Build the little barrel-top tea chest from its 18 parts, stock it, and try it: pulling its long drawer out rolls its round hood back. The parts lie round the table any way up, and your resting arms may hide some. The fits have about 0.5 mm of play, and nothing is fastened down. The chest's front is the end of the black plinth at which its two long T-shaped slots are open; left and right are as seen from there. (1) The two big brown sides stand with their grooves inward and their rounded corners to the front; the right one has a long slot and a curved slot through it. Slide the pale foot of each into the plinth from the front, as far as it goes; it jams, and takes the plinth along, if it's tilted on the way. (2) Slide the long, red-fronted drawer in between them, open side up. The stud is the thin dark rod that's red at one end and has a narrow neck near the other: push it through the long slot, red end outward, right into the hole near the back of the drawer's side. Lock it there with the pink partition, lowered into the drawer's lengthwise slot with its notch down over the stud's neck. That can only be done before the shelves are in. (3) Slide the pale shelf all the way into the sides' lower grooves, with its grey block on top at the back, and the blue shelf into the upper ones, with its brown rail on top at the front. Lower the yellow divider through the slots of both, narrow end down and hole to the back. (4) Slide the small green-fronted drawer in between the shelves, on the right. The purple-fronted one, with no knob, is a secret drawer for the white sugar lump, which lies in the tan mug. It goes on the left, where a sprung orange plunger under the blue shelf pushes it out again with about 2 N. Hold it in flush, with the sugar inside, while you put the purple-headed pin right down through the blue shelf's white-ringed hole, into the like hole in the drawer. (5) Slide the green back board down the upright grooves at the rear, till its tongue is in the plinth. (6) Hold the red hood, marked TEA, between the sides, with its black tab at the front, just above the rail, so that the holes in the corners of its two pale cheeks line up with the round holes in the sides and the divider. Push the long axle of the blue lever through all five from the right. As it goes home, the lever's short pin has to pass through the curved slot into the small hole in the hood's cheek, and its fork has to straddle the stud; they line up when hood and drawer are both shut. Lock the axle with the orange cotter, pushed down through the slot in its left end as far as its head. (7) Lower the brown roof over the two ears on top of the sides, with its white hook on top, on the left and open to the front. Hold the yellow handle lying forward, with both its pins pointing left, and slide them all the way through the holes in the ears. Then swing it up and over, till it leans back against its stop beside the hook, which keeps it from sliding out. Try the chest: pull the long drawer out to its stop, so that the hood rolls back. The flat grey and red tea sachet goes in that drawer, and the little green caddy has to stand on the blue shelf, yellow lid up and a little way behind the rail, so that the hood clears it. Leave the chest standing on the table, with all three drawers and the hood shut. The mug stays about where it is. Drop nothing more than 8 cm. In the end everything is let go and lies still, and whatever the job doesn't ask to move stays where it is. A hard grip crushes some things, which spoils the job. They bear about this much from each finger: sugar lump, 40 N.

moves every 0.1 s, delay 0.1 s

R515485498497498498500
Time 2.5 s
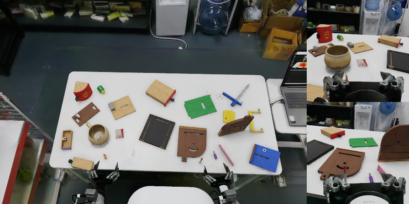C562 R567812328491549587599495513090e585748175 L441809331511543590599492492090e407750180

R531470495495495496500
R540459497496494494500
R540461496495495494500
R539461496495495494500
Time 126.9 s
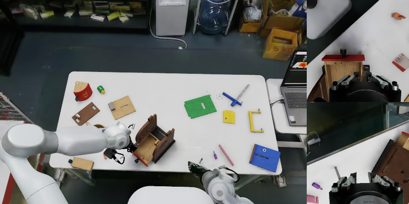C562 R540809328480584550410464524028e620747227 L471817350518597518426501567013e394685309

R516495509490499488500
R515496508491500488500
R512496508493500490500
R508498506493500493500e502492536
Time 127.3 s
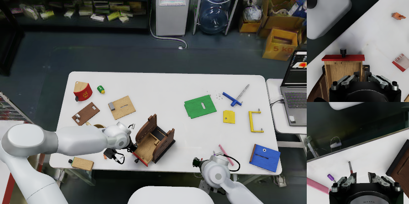C562 R547808330493592539406482528028e617752239 L471817350518597518426501567013e394685309

R504499504496500496500e510483527
R508499504498499495500
R507501500496499495500
R507500501495500495500e509477528
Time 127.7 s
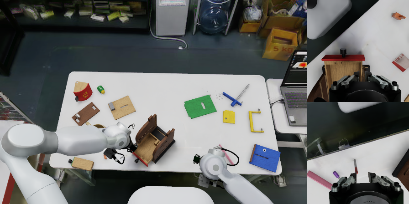C562 R550807331501595532405491529028e619747251 L471817350518597518426501567013e394685309

R506499502495500495500e513466534
R510499504496499494500
R507500502497499495500
R505500501e504485511
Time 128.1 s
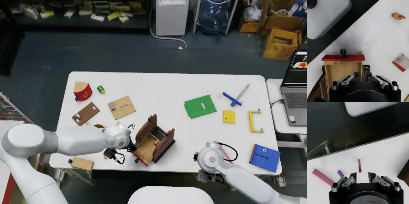C562 R552807332506596526404498529028e621740260 L471817350518597518426501567013e394685309

R503500500
hold
R500501498
hold
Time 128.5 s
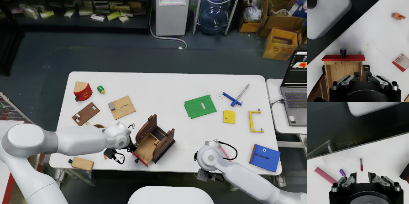C562 R553807332508596525404500529028e622737263 L471817350518597518426501567013e394685309

hold
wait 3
R500509503
R501517505
R502515502
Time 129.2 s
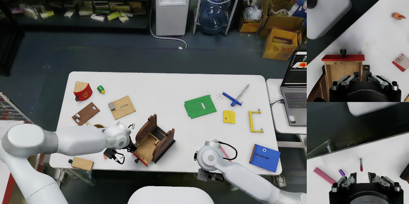C562 R553809333507596526404500529028e622736263 L471817350518597518426501567013e394685309

R501513501e503490506
R500513503e503488508
R504512504
R503509503
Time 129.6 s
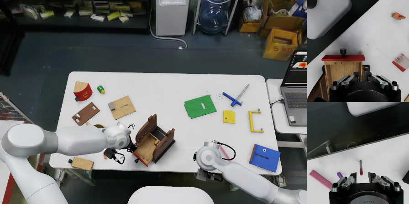C562 R553815334507596525404500529028e622735265 L471817350518597518426501567013e394685309

R501508502
R500508502e501494505
R500508501e502491506
R502506502
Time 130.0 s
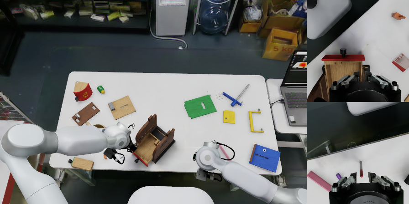C562 R553818335507596525404500529028e622734266 L471817350518597518426501567013e394685309

R502507502
R502506502
R500503501
R500502500e501496503
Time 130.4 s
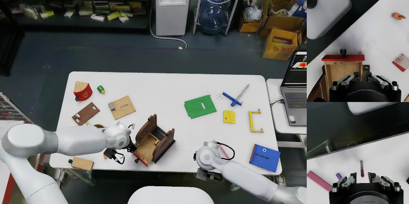C562 R554819335508596525404500529028e622733267 L471817350518597518426501567013e394685309

R500502500500500500472e501495503
R501500500501501500472
R501500500500501500483
R500500500500500500493
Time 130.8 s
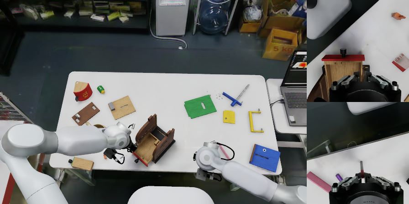C562 R554820335508596525404500529008e623732267 L471817350518597518426501567013e394685309

R500500501500500500493
R500500501500500500493
hold
hold
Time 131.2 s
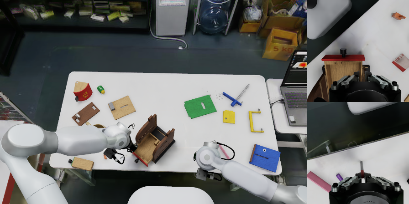C562 R554820335508596525404500529008e623732267 L471817350518597518426501567013e394685309

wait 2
R499488500
R500475500
R500467502
R501466503 Le508490504
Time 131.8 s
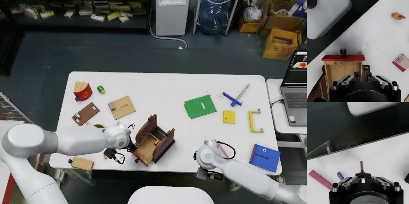C562 R554813335508597524405500530008e624729268 L471817350518597518426501567013e395685310

R496482503501504506493e508482498 Le509488504
R492497503501509513493e511483490
R494506500500510514493
R494507500499510514493
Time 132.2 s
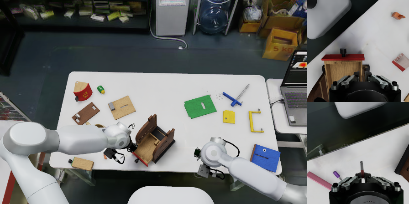C562 R550809336495596526409485538008e627724265 L471817351517597518426501567013e397682310

R494507499499511514493 Le508491504
R494507500499511514493 Le509490504
R493507499499510514493 L499499501
R494507501499511514493
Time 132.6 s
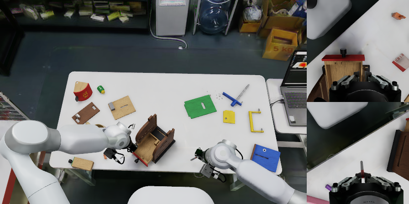C562 R545811336477593527421466551008e630722258 L471817350517597518426501567013e398681311

R494507500499511515493
R495508500499511514493
R495508499499511514493 Le507493503
R493507499499510514493 Le507492503
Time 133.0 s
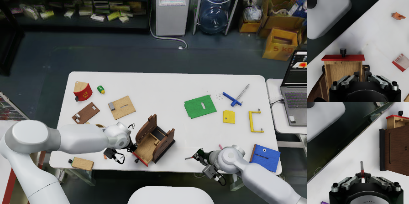C562 R540813337461586532440450562008e631721252 L471817350518597518425501567013e398680311

R495508499499510514493
R494508500499510514493
R495509499498511514493
R493509499499511515493
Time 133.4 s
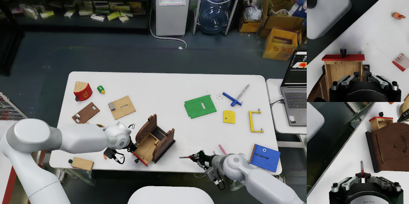C562 R537815337450578537459440569008e632720248 L471817350517597518426501567013e400679312

R494509498499510514493
R494510496498510514493
R493510497498510514493
R491511496498510514493 Le505495502
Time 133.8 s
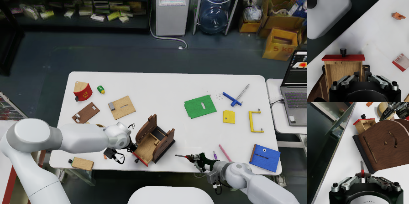C562 R533818338439564547488434574008e632723245 L471817350517597518426501567013e400678311

R492509496498509513493 L508489494501501498500e501491498
R493509496498507512493e496515492 L515478488502502497500
R495507498499506510493e496514493 L518476486502502497500
R495506500499507510493 L521474488503502496500
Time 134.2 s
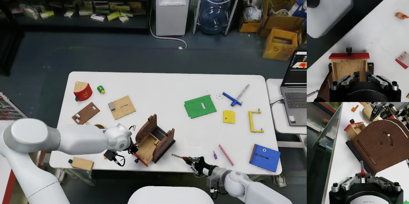C562 R530820338435554553506434575008e631727243 L474812347520596519427502568013e399675310

R494505500499507510493 L522472489504501495500
R494506498499506509493 L520473490503501496500e489496490
R494506498499507510493 L521473492504501496500e490498492
R493506498499508511493 L525472494505501495500
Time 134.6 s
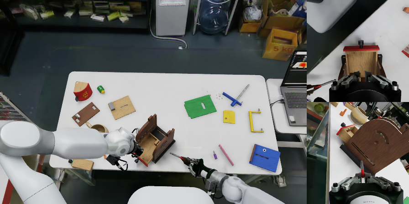C562 R527821339433543561526436573008e628733242 L483800343526594524428502569013e396672307

R493507497499506510493 L523474494504501495500
R494507497499506509493 L525476500505501495500
R495507498499507510493 L527477504506500495500
R493507497499506509493 L526480504506500495500e500506502
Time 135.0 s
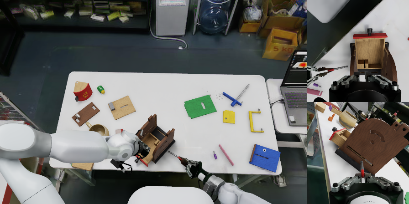C562 R524822339434532568542442569008e626739240 L492791342532590530428502570013e395671306

R497506498499503505493 L516488502504500497500e497507501
R497503498499503505493 L513494503503499497500
R498503499500504505493 L514494507504499497500
R496503498499503505493 L513495507503500497500
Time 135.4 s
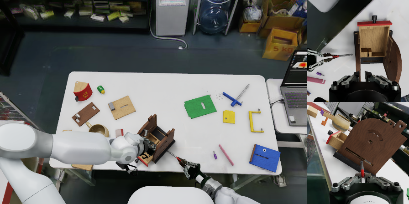C562 R523824339435528571550445567008e624742240 L498787344536586536428501569013e396672307

R498503499499502504493 L511496505502500497500
R499502499500502503493 L509497506502499498500
R499502499 L507497505502499499500
R498502499500501502493 L507497504502499499500
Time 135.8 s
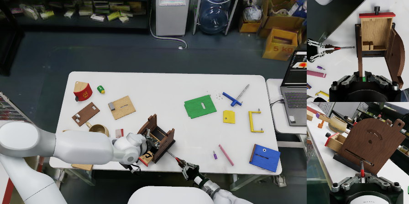C562 R522825338436525573555448566008e622745239 L502785346538584539427501569013e397673308

R498501500500502503493 L507498504502499498500
R499501499499502503493 L507498503
R499501499 L505499502501500499500
L503499502e499505501
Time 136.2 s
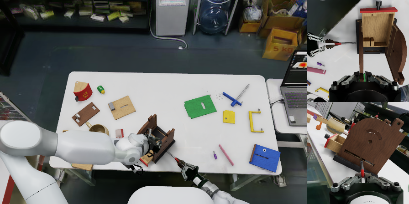C562 R522825338437524574558450565008e621747239 L504784348539582541427500568013e398673309

hold
hold
hold
hold
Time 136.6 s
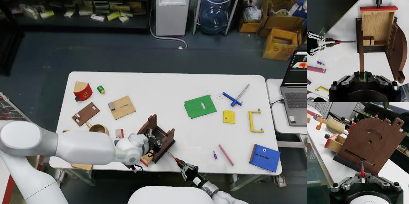C562 R521825338437523574558450565008e621747239 L504784348539582542427500568013e398674309

hold
R500498500
R500497499
R500497499
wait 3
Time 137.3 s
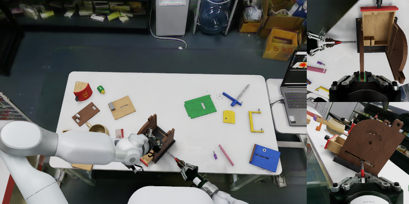C562 R521824338437523574558451565008e621747238 L505784348540582542427501568013e398674309

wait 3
R498500502500501501493
R496500504
R494501504
R494501505
R494500506
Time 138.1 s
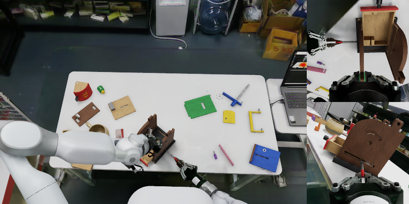C562 R520825339438523575559451564008e620748239 L505784348540582542427501568013e398674309

R494499506
R496499504
R498499502
hold
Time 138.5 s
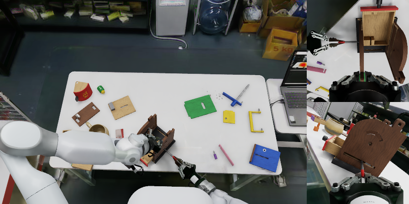C562 R519825341438523575559451564008e619749239 L505784348540582542427501568013e398674309

hold
R497500503
R496500504
R495499504
R495499504
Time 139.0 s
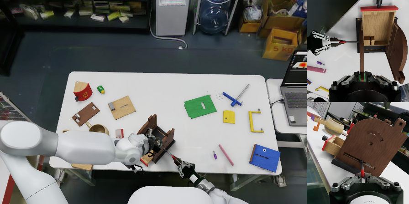C562 R517825342438523575559451564008e619750240 L505784348540582542427501568013e398674309

R495499504
R496499504
R498499503
R499499502
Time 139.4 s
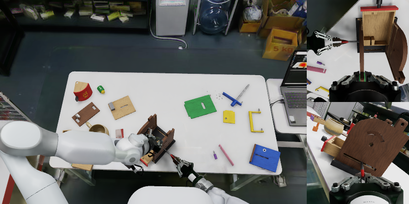C562 R516825343437523575559451564008e618751241 L505784348540582542427501568013e398674309

hold
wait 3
R497499502
R495500504
R495500504
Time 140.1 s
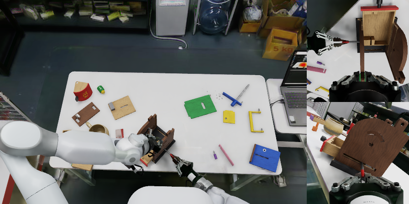C562 R515825344438523575559451564008e617751241 L505784348540582542427501568013e398674309

R496500503
R497500502
R497500502
R498500502
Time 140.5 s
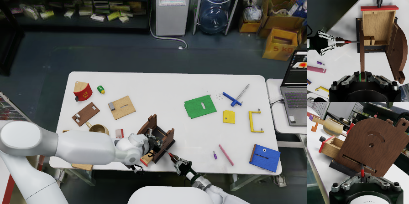C562 R514825345438523575559451564008e616752242 L505784348540582542427501568013e398674309

hold
hold
hold
hold
R500500500500500500514
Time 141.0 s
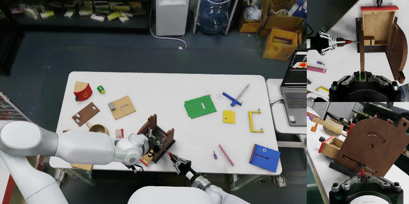C562 R514825345437523575559451564008e616753242 L505784348540582542427501568013e398674309

R500500500500500500511
R500500500500500500508
hold
hold
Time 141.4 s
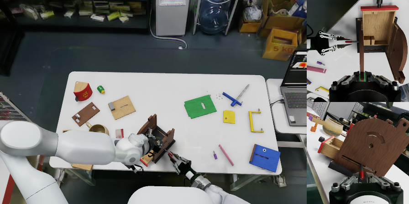C562 R514824346438523575559451564017e616752242 L505784348540582542427501568013e398674309

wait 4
R502500497
R503499495
R506499492
R507499491
R508499490
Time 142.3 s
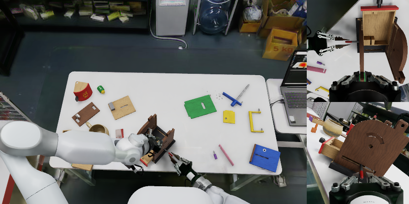C562 R515824344438522575559451564017e617751241 L505784348540582542427501568013e398674309

R507499491
R506499492
R505499493
R505499493
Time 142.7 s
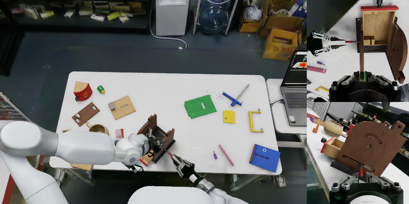C562 R518823341438522575559451564017e619749239 L505784348540582542427501568013e398674309

R505500492
R503500494
R501501496
R500501497
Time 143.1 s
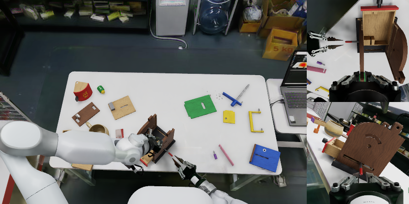C562 R519822339438522575559451564017e620747239 L505784348540582542427501568013e398674309

R501501498
R501501498
R500501498
hold
hold
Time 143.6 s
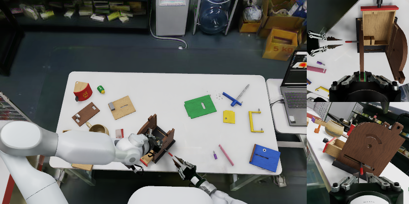C562 R519822339437523575559451564017e620747238 L505784348540582542427501568013e398674309

hold
hold
L494494513499501497488
L488489525498502493488
L482486535498501492494
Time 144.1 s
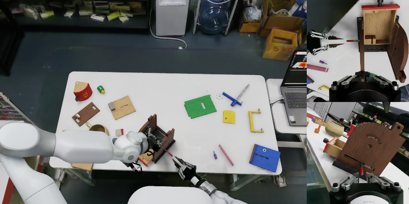C562 R519822339437523575559451564017e620747238 L504782350544581539429505570003e395674307

L479490533497501493500
L477492534498501494500e479512484
L477494533498501494500e482514487
L478499530497502493500
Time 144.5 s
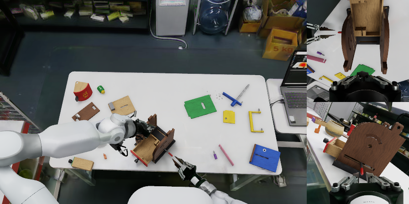C562 R519822339437523575559451564017e620747238 L496778364554577533433516572000e386677300

L475503530496503494500
L473507529496502495500
L474516526496502496500
L476524521495503496500
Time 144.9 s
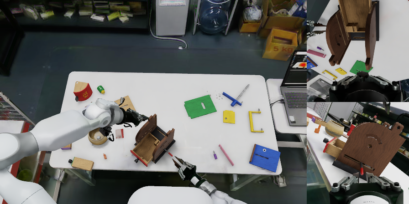C562 R519822339437523575559451564017e620747238 L488779374563573526439526575000e384682300

L478528518495503496500e504522509
L481532514496503497500e506525510
L486534509495503498500
L489535507495503498500
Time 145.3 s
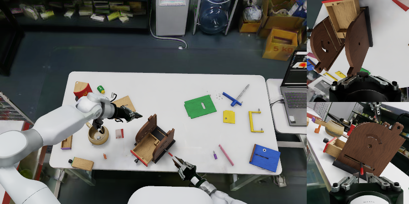C562 R519822339437523575559451564017e620747238 L481791380568571517445534576000e386690304

L491536504495503499500
L490540499495503500500
L493538498495503499500e511529509
L493539496495502500500e510531507
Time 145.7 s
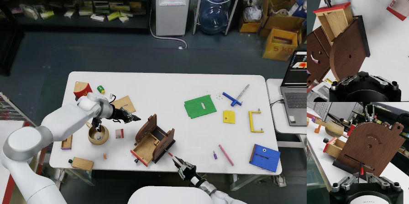C562 R519822339437523575559451564017e620747238 L478805380570571508450540576000e392698309

L495537496495501499500
L497535494495502499500
L495536492494502500500
L495535490494502500500
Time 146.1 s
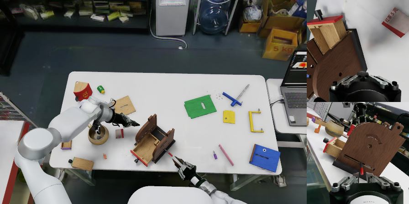C562 R519822339437523575559451564017e620747238 L477819378571570501452547574000e397709311

L495532491495502500500
L495524493497502501500
L502516496e505515499
L508511497e503512499
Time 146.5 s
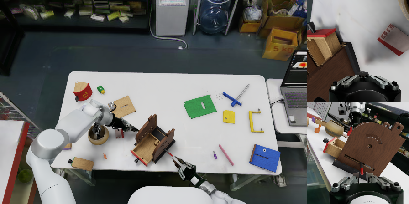C562 R519822339437523575559451564017e620747238 L475828375570571496454550573000e401715313

L509504499
L507504499
L508504500
L509505498
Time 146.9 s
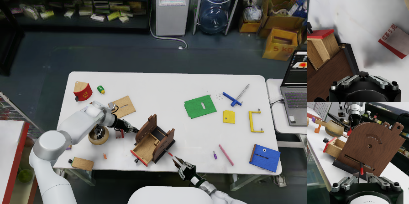C562 R519822339437523575559451564017e620747238 L478831375570571496454550573000e402718313

L506503498
L505503499
L507504499
L508504498
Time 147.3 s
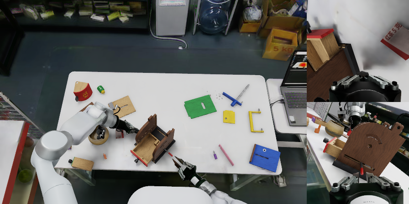C562 R519822339437523575559451564017e620747238 L480833374570571496454550573000e403719313

L507504498
L505502499
L503501499
hold
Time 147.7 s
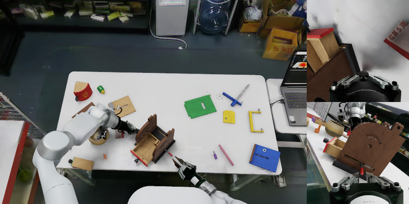C562 R519822339437523575559451564017e621747238 L481834374570571496454550573000e404720313

hold
hold
R503501499499499499482
R505502497498498499482
R507503497498498498491
